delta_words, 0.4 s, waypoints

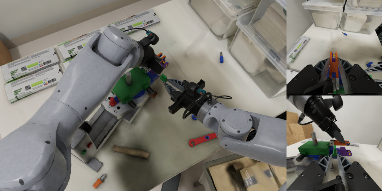R 76 668 391, -64 24 73, 75 0 66, 12. L 45 661 474, 48 75 45, 68 1 -74, 22. Camera 809, 0 89 46, 100 0 0

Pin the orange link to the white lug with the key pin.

R right 0 tipaway 0 close 12 L down 2 tipright 1 close 22
